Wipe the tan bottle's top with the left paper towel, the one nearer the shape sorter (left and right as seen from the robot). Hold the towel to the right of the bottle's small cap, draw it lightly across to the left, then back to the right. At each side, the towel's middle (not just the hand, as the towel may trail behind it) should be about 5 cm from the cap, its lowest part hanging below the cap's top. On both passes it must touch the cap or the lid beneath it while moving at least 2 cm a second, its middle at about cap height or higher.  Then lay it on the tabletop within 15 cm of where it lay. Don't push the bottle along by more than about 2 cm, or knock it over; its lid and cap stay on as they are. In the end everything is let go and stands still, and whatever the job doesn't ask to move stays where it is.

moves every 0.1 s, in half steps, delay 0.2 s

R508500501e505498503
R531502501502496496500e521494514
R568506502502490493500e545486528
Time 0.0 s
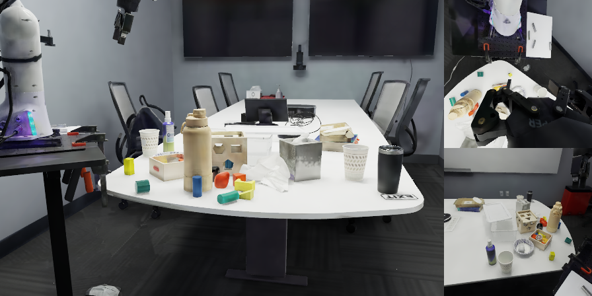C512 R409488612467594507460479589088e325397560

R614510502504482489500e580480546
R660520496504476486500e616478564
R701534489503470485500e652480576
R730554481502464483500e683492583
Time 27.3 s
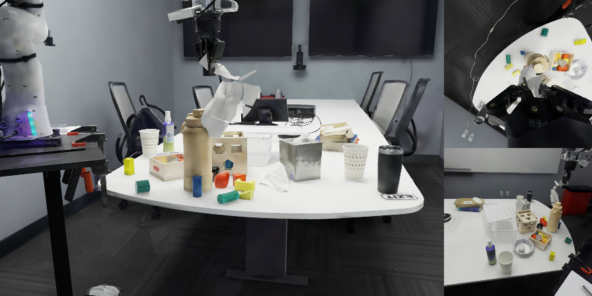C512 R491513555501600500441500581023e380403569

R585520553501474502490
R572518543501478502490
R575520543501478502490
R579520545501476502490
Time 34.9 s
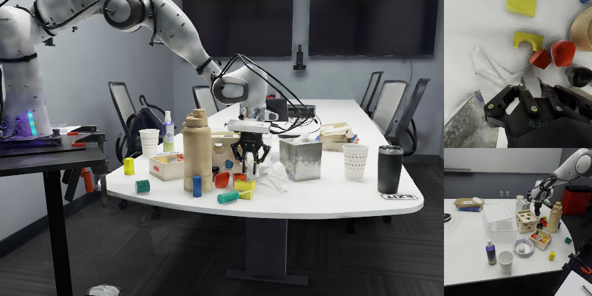C512 R522596583495600499405495530038e425466576

R496498501501502502508
R496498501
R496498501
R496498501
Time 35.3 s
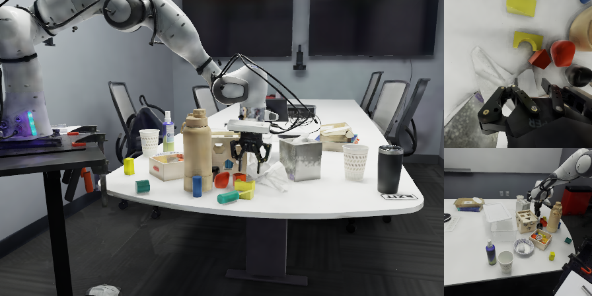C512 R522596583495600499405495530060e425466576

hold
hold
hold
R498498501
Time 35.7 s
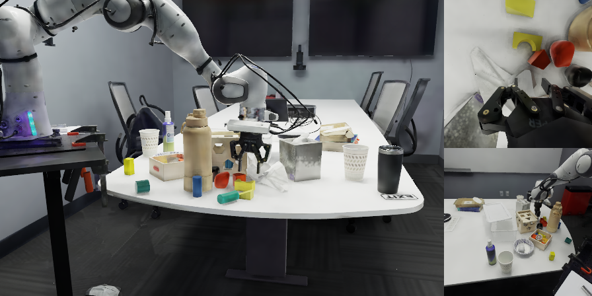C512 R521596582494600499405495531060e425465576

R498476501
R498456501
R498424497
R495400497
R492382493
R488372494
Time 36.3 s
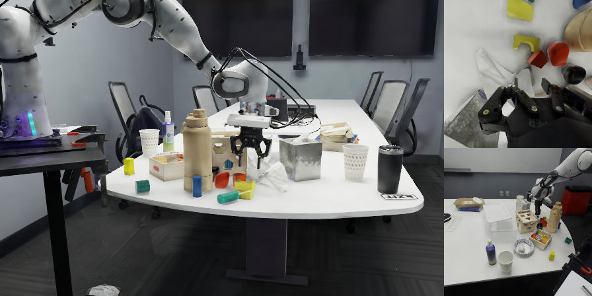C512 R522590582494600499405495531060e424461576

R485374494
R485380494
R485400494
R486418496
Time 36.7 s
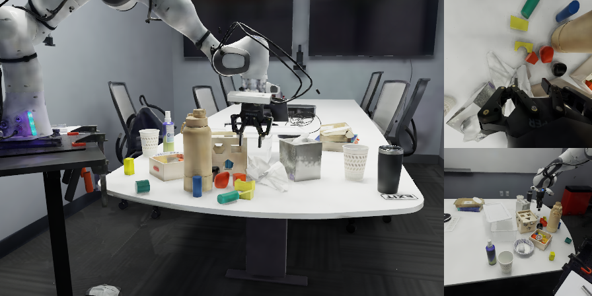C512 R522571581494600499405495531060e421448575

R489452499
R493480501
R497498502
R500506503
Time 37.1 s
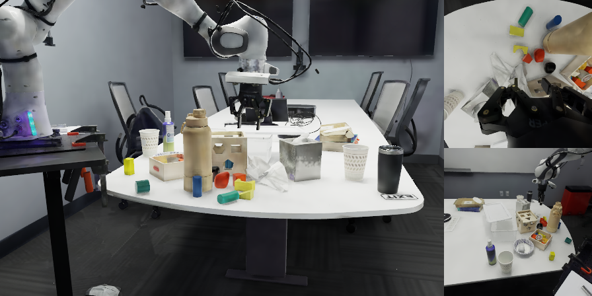C512 R521558579494600499405495532060e417439574

R504506502
R507504502
R510502503
R510502503
